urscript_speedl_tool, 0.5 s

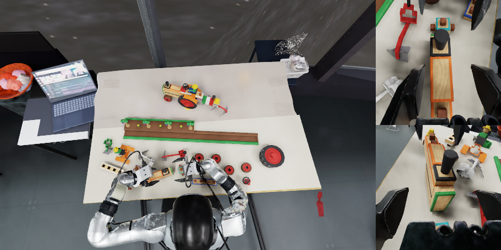R -78 940 137, -93 34 -9, -17 -20 96, 83. L -168 919 112, 68 70 21, 32 -2 -95, 53. Camera 1031, -2 93 37, 100 2 0

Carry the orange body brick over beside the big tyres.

speedl(in_tool([0.000, 0.000, 0.000, 0.00, 0.00, 0.00]), a=5) # right
rq_move(0) # right
speedl(in_tool([-0.040, 0.000, -0.017, 0.02, -0.20, -0.01]), a=5) # left
rq_move(90) # left
